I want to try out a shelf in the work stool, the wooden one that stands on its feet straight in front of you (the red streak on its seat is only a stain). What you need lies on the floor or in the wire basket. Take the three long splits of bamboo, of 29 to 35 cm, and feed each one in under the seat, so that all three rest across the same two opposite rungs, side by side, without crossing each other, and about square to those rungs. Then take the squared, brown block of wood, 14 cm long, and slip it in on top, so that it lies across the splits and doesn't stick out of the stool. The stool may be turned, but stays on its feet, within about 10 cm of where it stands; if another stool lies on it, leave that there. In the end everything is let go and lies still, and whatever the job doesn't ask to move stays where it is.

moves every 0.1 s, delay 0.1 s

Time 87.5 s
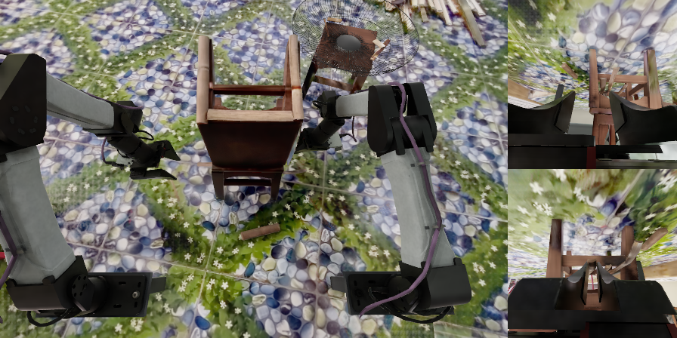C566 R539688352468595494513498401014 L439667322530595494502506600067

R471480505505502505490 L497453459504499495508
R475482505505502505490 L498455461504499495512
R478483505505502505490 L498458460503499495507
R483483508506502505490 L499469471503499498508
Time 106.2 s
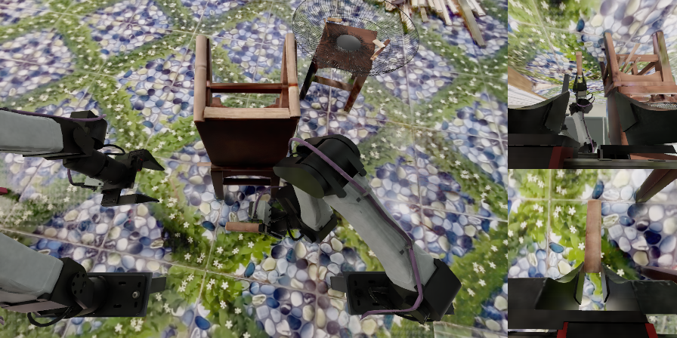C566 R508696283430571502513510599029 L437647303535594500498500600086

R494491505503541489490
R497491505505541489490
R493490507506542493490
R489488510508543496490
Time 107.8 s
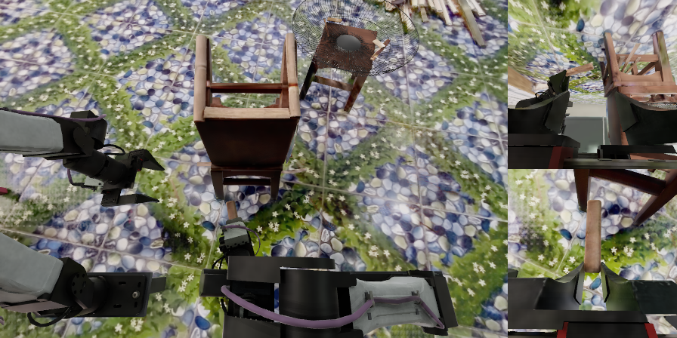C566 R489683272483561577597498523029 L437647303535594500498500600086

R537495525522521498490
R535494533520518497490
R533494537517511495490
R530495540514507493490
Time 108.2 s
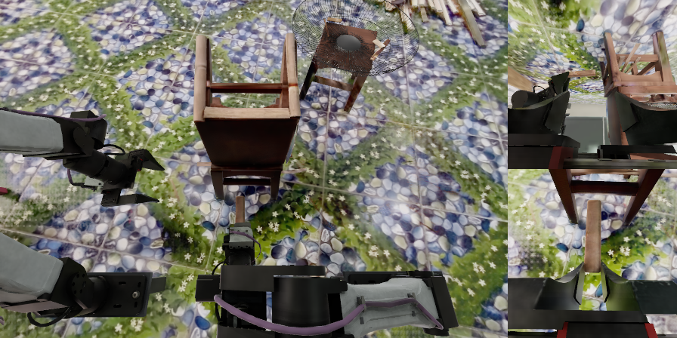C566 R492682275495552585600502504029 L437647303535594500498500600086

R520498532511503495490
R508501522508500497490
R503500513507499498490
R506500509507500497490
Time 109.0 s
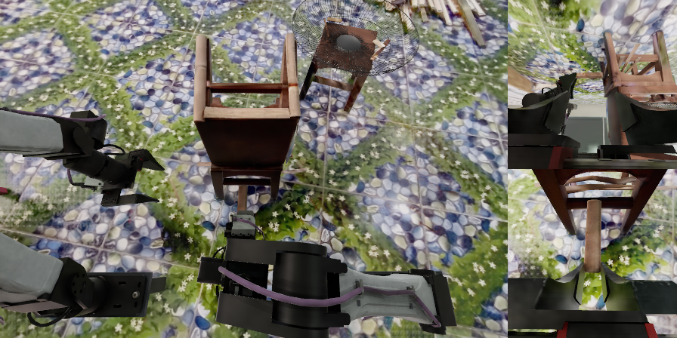C566 R492681283497550587600504501029 L437647303535594500498500600086

R514502506506501495490
R513502506506501496490
R511500505505501497490
R507498504504501498490
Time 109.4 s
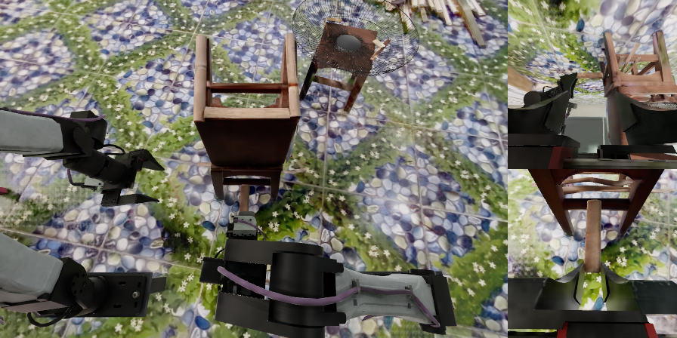C566 R495682284499547588600501501029 L437647303535594500498500600086

R502498502
hold
hold
hold
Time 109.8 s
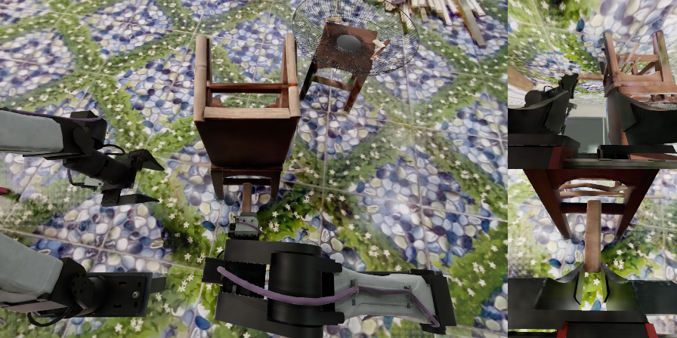C566 R496682285500544590600499501029 L437647303535594500498500600086

hold
R498500500
R498500500
R498500499
R498500500
R498500500
R498500500
R498500500
R498500500
R498500500
R498500500
R497500503498499501490
R498500505497499501490
R499500505497499501490
R501501506497498500490
R503502505498498499490
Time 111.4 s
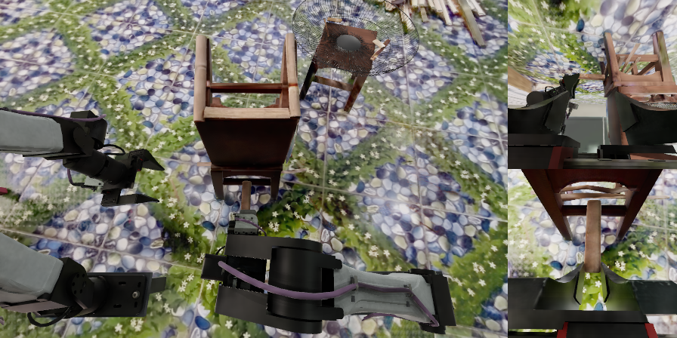C566 R495682287499544590600501500029 L437647303535594500498500600087

R505503506498497498490
R505503505498497498490
R506504505498497497490
R505505505498498497490
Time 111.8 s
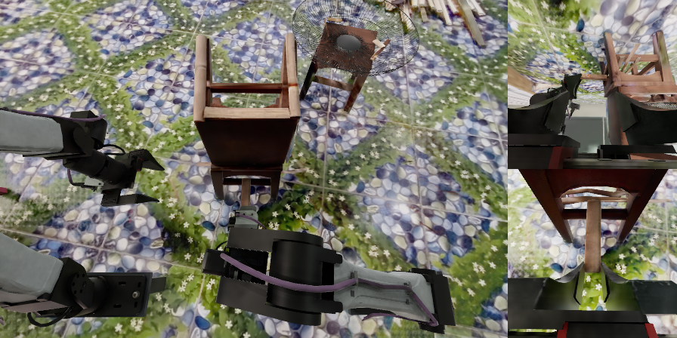C566 R495681289498544590600501501028 L437647303535594500498500600087

R505506506498498498490
R506507506498498498490
R506506506498498498490
R506505506499498498490
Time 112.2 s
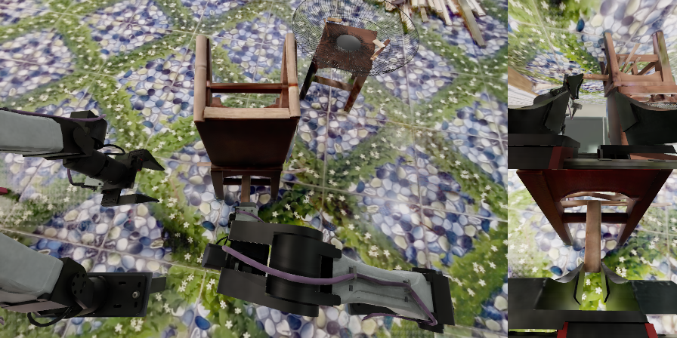C566 R495681292498543590600501501028 L437647303535594500498500600087

R505505506500498498490
R505505506500498498490
R505505504500498498490
R504503505
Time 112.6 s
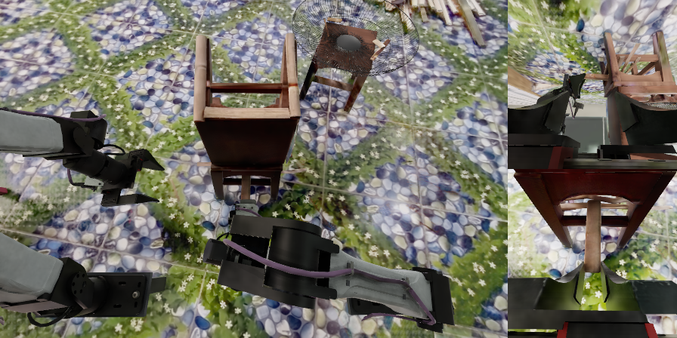C566 R495682294498542591600501502028 L437647303535594500498500600087

R503502506
R502502507500499499490
R502503508
R501503506
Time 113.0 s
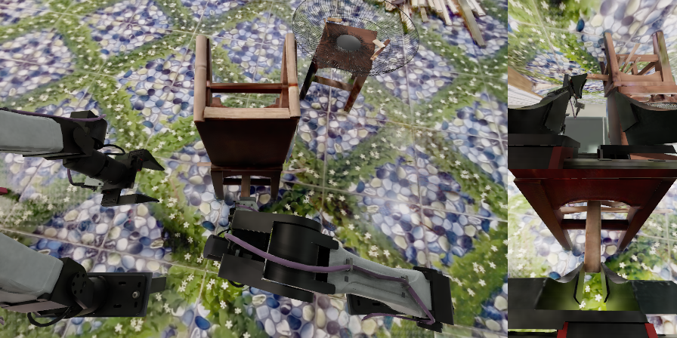C566 R495682296498541591600501502028 L437647303535594500498500600087

R498502506500498500490
R496502507
R494502508
R493502509500498502490
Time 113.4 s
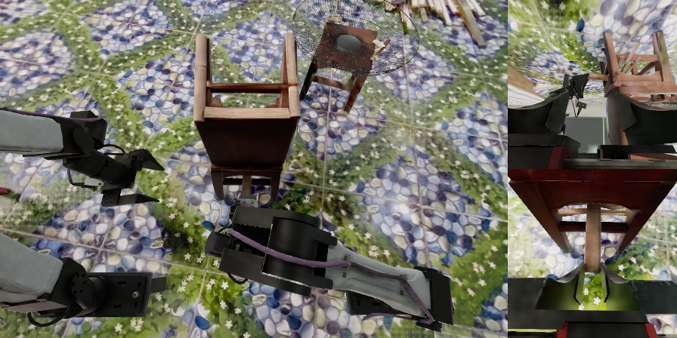C566 R496682298499540592600499502028 L437647303535594500498500600087

R492501507499497502490
R492500506499497503490
R492500507499497502490
R492500508499497502490
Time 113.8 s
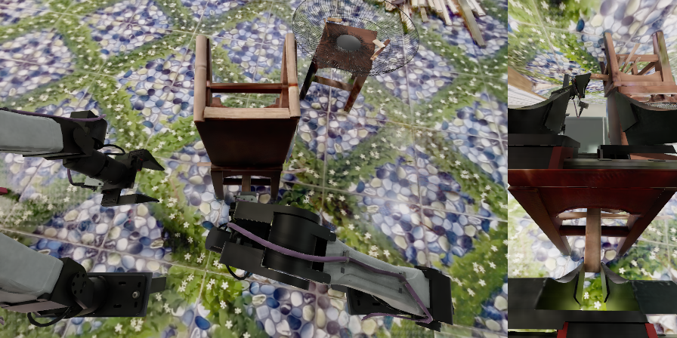C566 R495682301499539592600500502028 L437647303535594500498500600087

R493501509499497502490
R492501507499497502490
R492501507498497502490
R492500507498497503490
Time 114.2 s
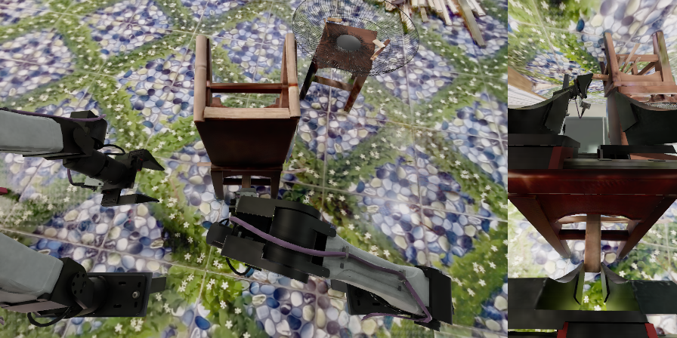C566 R495682304499539592600500501028 L437647303535594500498500600087

R492500508498497503490
R492500509499497503490
R492500509499497502490
R491500509499497502490
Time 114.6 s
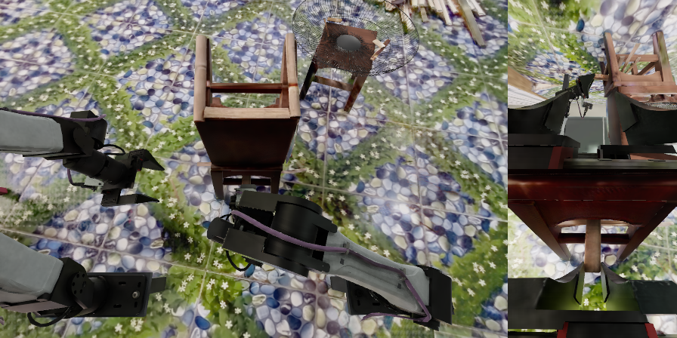C566 R495682306499539592600500501028 L437647303535594500498500600087

R492499509499497502490
R492499509499497503490
R492500509498497503490
R492500510498496503490
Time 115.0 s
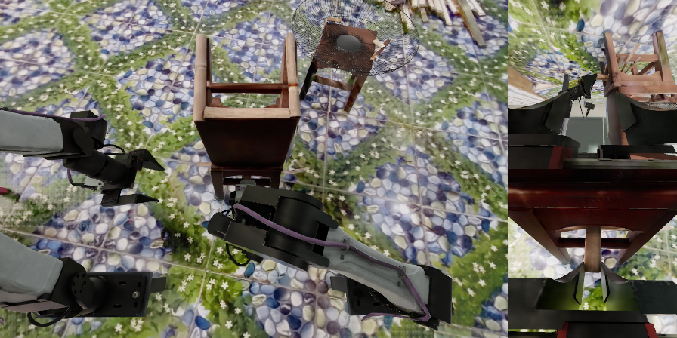C566 R495681309499539592600499501028 L437647303535594500498500600087

R491500510499496503490
R491500510499496503490
R490500509499496503490
R490500509499496503490
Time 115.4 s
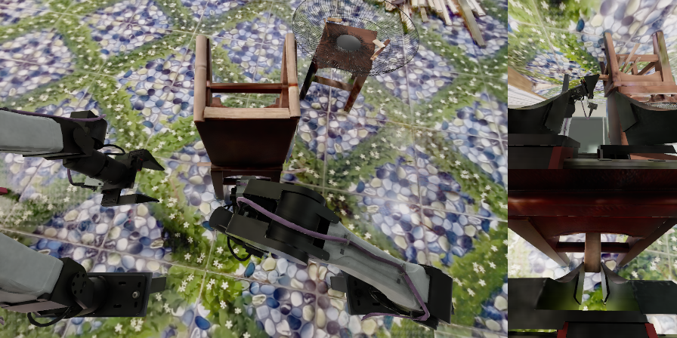C566 R496682312500539592600499501028 L437647303535594500498500600087

R490499510499496503490
R491500510499497503490
R491500510499497503490
R491501510499496503490
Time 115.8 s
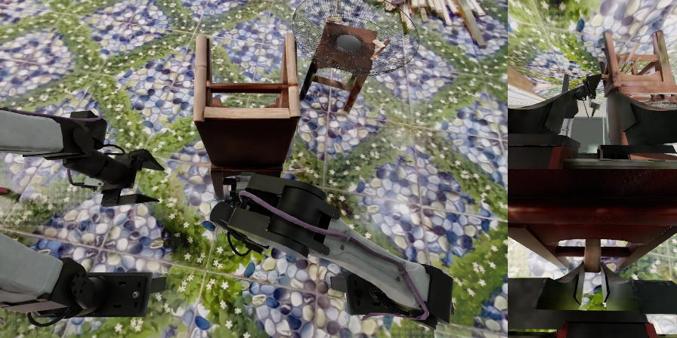C566 R496681315500539592600499501028 L437647303535594500498500600087

R491501509499496503490
R491501508499496503490
R490500509499496504490
R489500510499496504490
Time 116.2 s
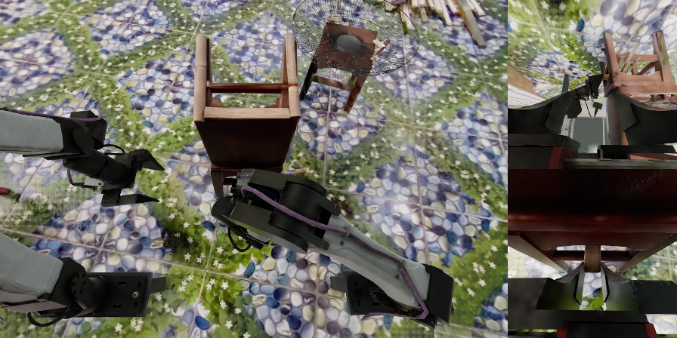C566 R496682317500540592600498501028 L437647303535594500498500600087

R489500511499496504490
R490500510499496504490
R490500509498496504490
R492501504498496503490
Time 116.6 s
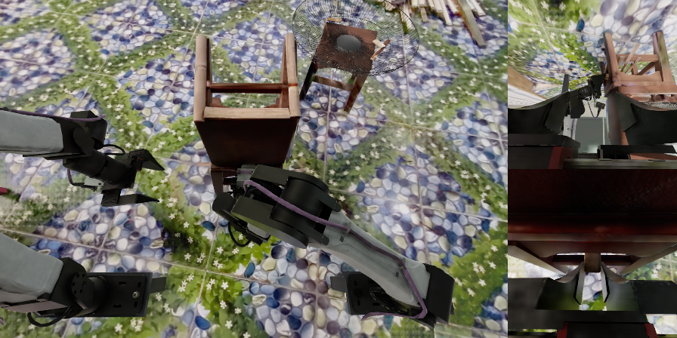C566 R496682320500540592600499500028 L437647303535594500498500600087

R494501501498496502490
R496502497498497501490
R498503495498497500490
R498503496498497500490
R498503496498497500490
R498503496498497500490
R498503496498497501490
R498503496498497500490
R498503496498497500490
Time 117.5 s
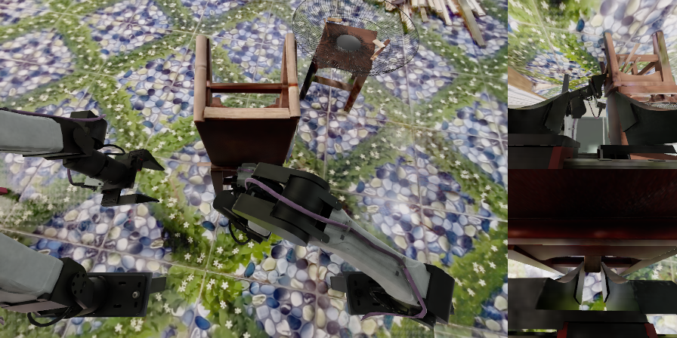C566 R496683321500541591600499501028 L437647303535594500498500600087

R499502496
R500501497
hold
R498499500
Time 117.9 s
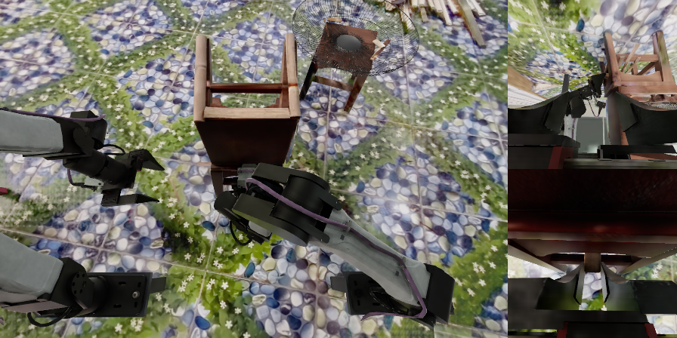C566 R496684320498543590600498503028 L437647303535594500498500600087

R498498501
R498498501
R498498502
R498498502
R498498502
R498498501
R498498501
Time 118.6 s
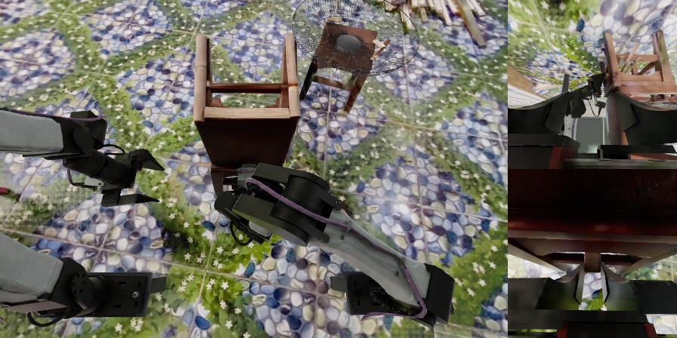C566 R496684320498543590600498503028 L437647303535594500498500600087

R499499501
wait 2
R499499500501500501520
R499499501501500501520
R500499501501500500518
R502501500
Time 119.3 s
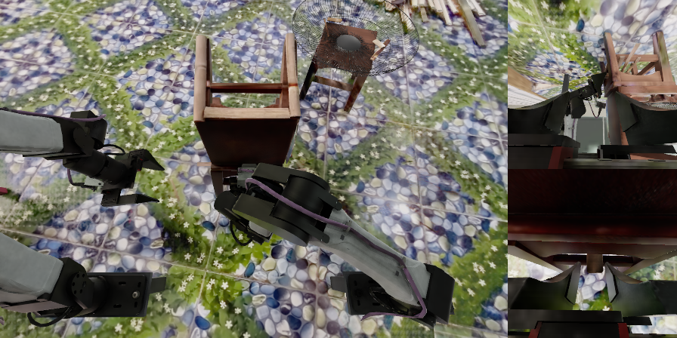C566 R495683320497542591600500503047 L437647303535594500498500600087

R502502499
R502502499
R503502499
R503502499
R503502499
R503498494500501499500
R505494488
R504492482500502500500
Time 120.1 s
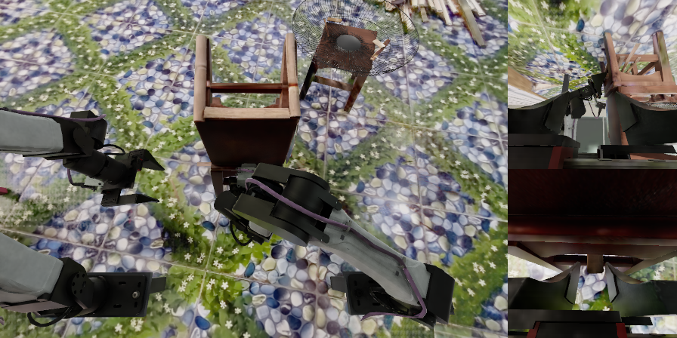C566 R496683320497541591600499503047 L437647303535594500498500600087

R501489478
R496486481502502503492
R495484484503503503492
R497489489503504503481
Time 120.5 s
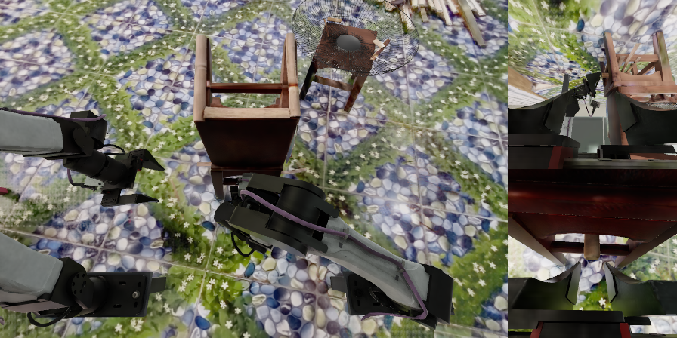C566 R497684313497542591600497504043 L437647303535594500498500600087

R498495492504504503486
R495495497505504505477
R492495499506504506485
R493497502505503504485
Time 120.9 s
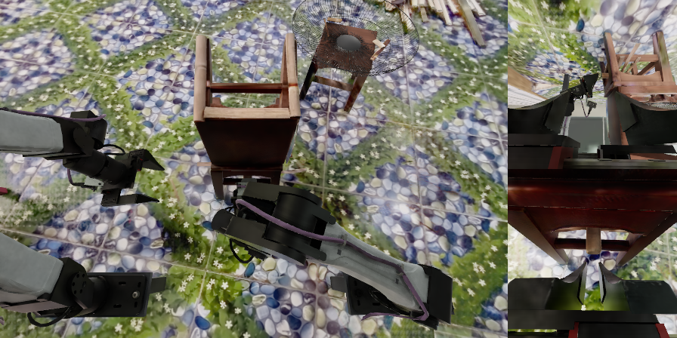C566 R496683310498539592600499503017 L437647303535594500498500600087

R495498504505502501494
R499499510503502501491
R502500515
R502501511501501500500
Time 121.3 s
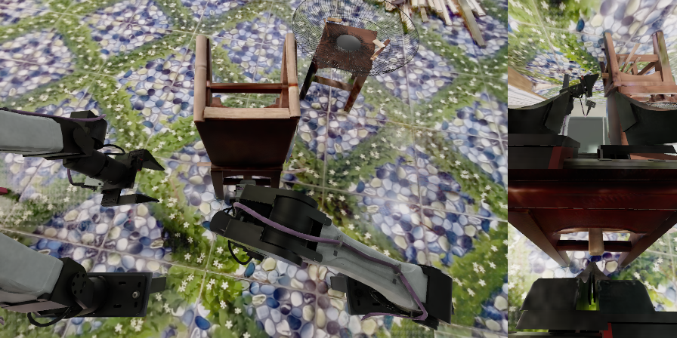C566 R495683311498536593600500502000 L437647303535594500498500600087

R500501506500501500500
R497501502
R496501501
R497501501
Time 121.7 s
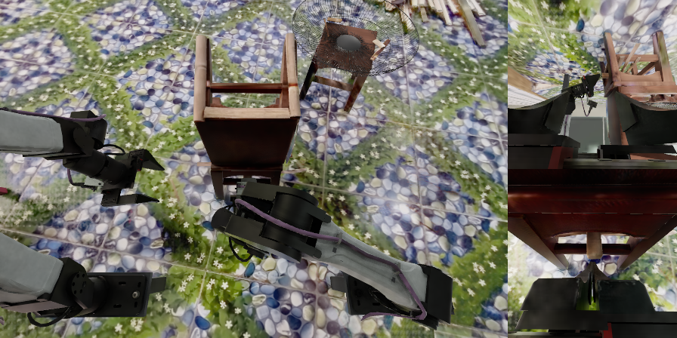C566 R496683313500535594600499501000 L437647303535594500498500600087

R498501500
R498501500
R498501500
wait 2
R501502499
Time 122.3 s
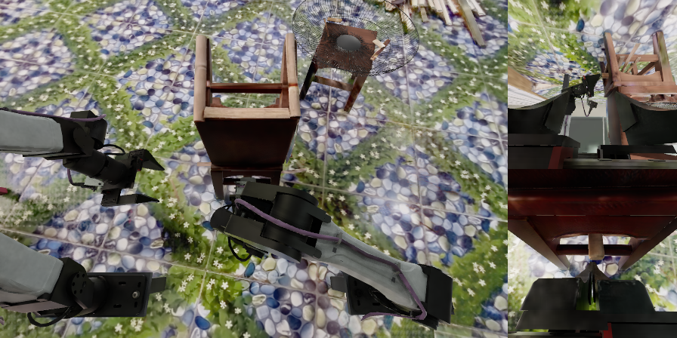C566 R495683313499535594600500501000 L437647303535594500498500600087

R501502499
R501502499
hold
hold
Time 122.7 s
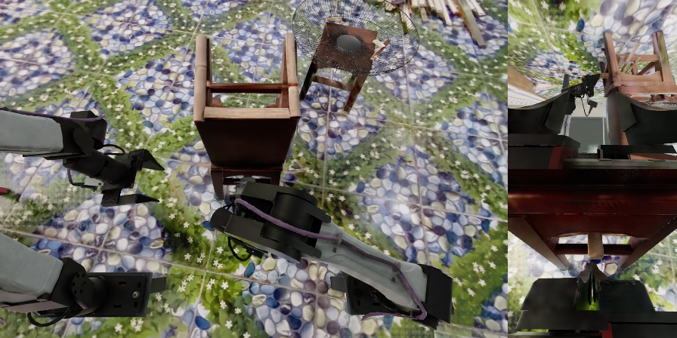C566 R495683313500535594600499501000 L437647303535594500498500600087

hold
R498500503
R497500505499499501500
R496500507
R498501509
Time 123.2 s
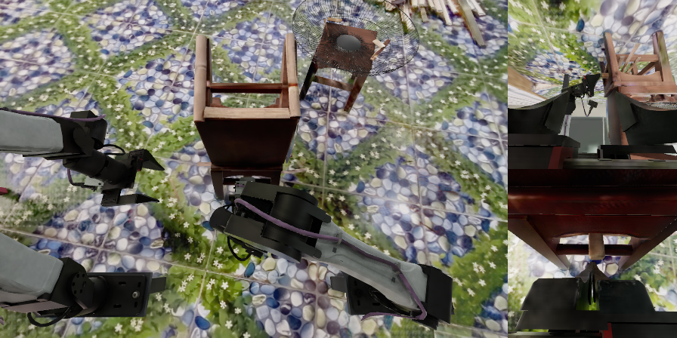C566 R495683313499535594600500501000 L437647303535594500498500600087

R499501511
R500501510
R501501510
R501501510
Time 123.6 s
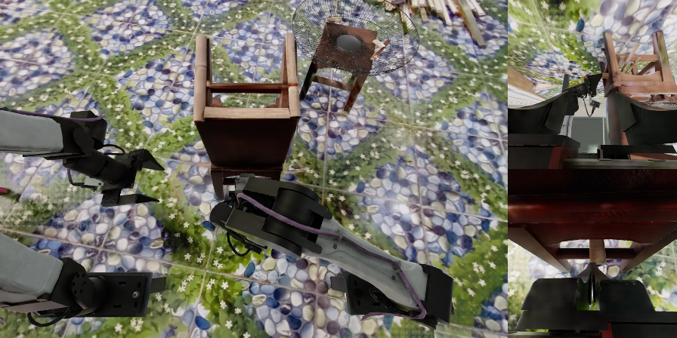C566 R494684316500536593600501500000 L437647303535594500498500600087

R500500512
R499499510
R498498510
R497497511501498502500
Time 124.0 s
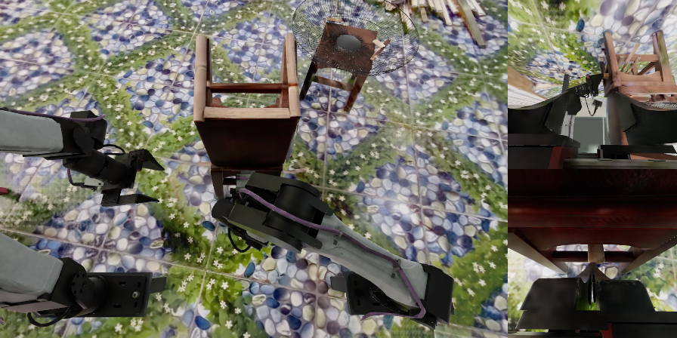C566 R495684318500537593600499500000 L437647303535594500498500600087

R497497513501498502500
R497496512502498503500
R496496512502498503500
R495495512502498503500
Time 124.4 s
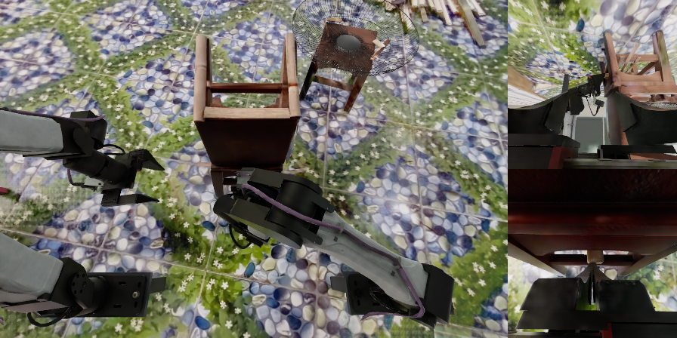C566 R496685320500537593600498500000 L437647303535594500498500600087

R495495512502498502500
R495495513502499502500
R496495513502499502500
R498496509
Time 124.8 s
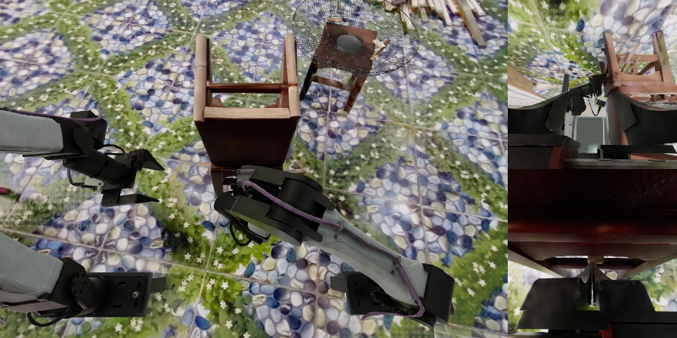C566 R495684322500537593600498501000 L437647303535594500498500600087

R502498505501500501500
R502498503
R500498502
R500498502
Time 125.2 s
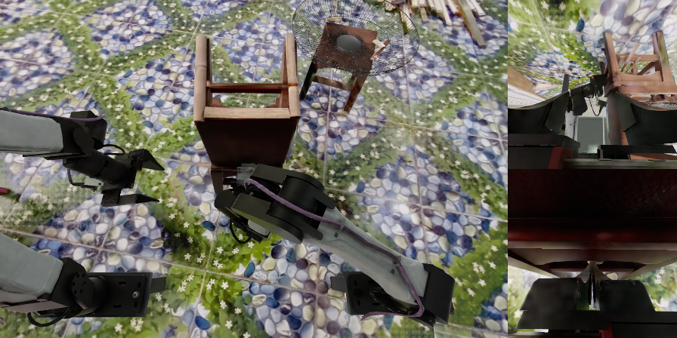C566 R496684323500537593600499500000 L437647303535594500498500600087

R500498502
R500498502
R500498502
R500498502
R501499502
R501499501
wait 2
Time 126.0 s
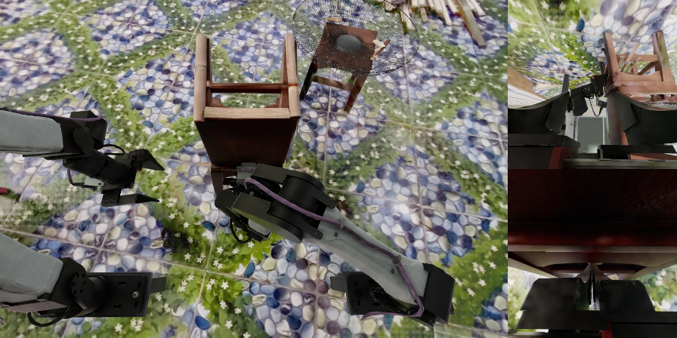C566 R495684324499536593600500501000 L437647303535594500498500600087

R502501499
R502501499
R501501499
hold
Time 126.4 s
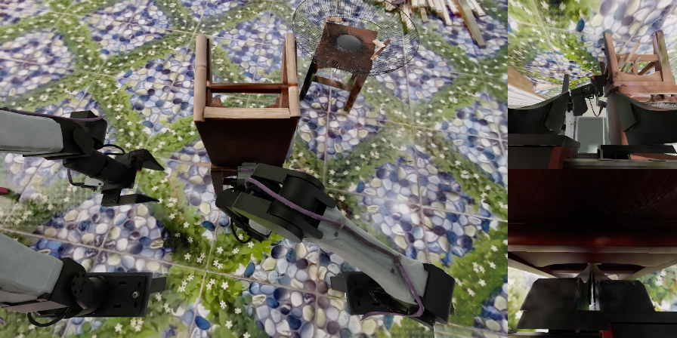C566 R496684324499536593600500501000 L437647303535594500498500600087

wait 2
R497493494501500501500
R494486488502501502500
R494484479502501502514
R491480474502501503507
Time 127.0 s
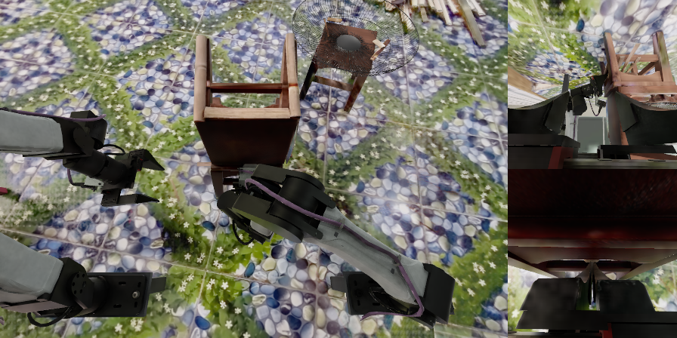C566 R497684322500537593600498501001 L437647303535594500498500600087

R491475468502502503516
R490469469503503504509
R492465471504505505531
R495465471504505504523
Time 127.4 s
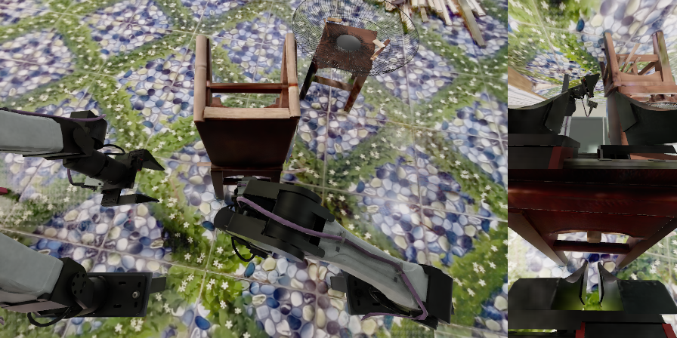C566 R496682311496538592600498505021 L437647303535594500498500600087

R501475475503505502527
R505484480502505500513
R505489490502505499508
R505488496503505499500
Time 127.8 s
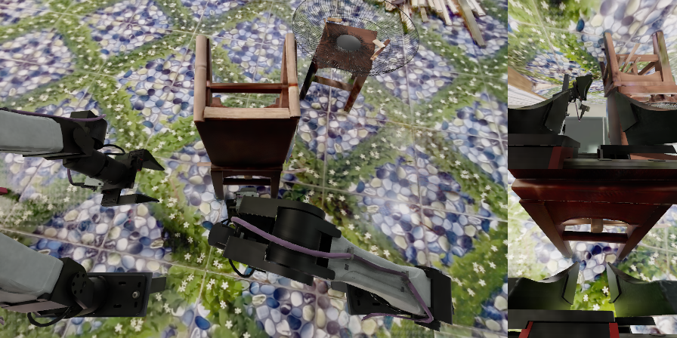C566 R496679302496538592600500505052 L437647303535594500498500600087

R502486500504505500500
R499484501504504500500
R498484501504503500500
R497484501504503501500
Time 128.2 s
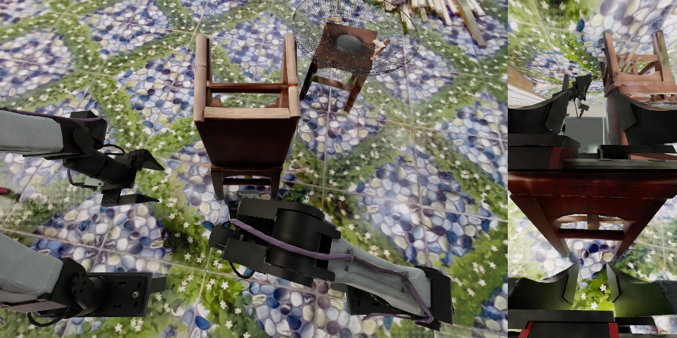C566 R497680302498539592600498503052 L437647303535594500498500600087

R496485501503502501500
R496488501502502501500
R499494501
hold
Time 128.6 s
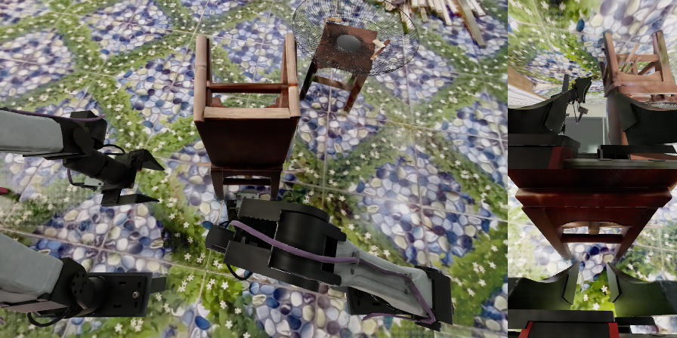C566 R496676302500536593600499501052 L437647303535594500498500600087

hold
hold
R498501500
R498501500
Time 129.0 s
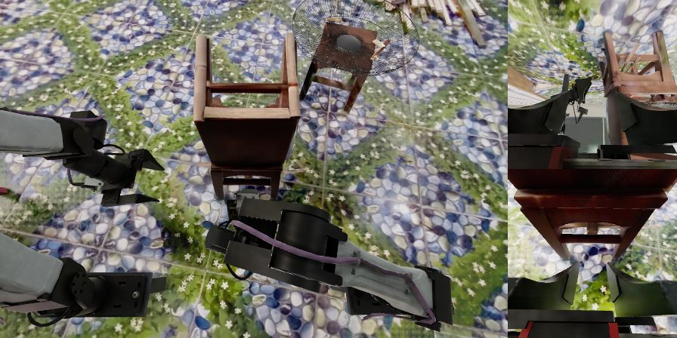C566 R497676302501536593600498500052 L437647303535594500498500600087

R498501500
R498501500
R498501500
R498501500
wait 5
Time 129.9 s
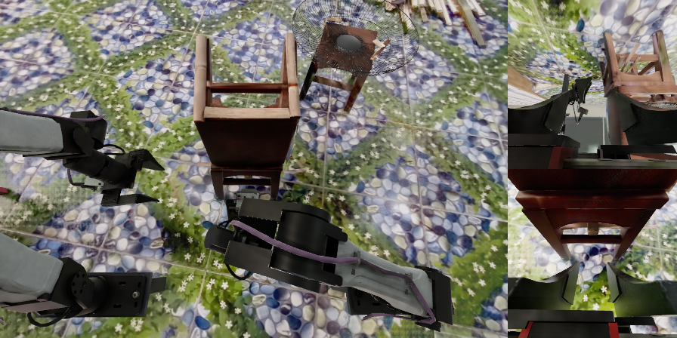C566 R496676302501536593600499500052 L437647303535594500498500600087

hold
hold
hold
hold
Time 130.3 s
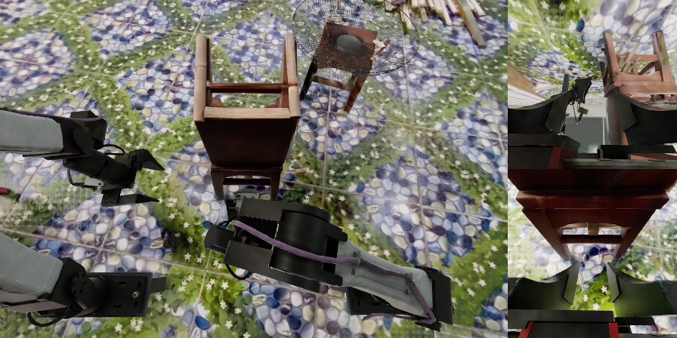C566 R496676302501536593600499500052 L437647303535594500498500600087

hold
hold
hold
hold
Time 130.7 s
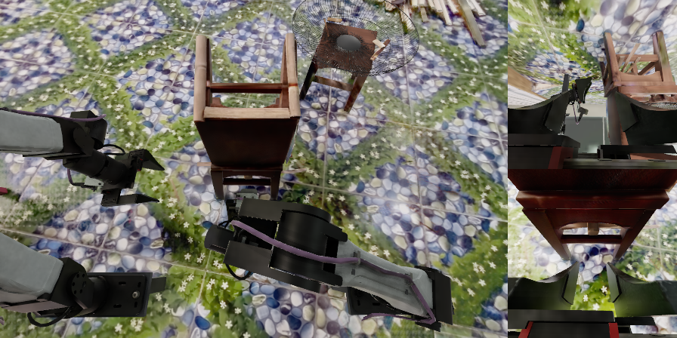C566 R496676302500536593600499500052 L437647303535594500498500600087

hold
hold
hold
hold
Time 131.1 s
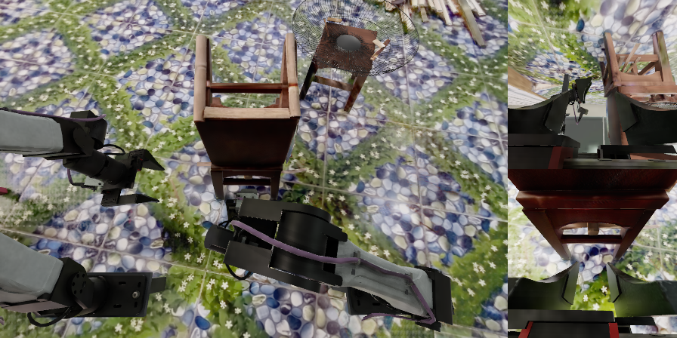C566 R496676302500536593600499500052 L437647303535594500498500600087

done
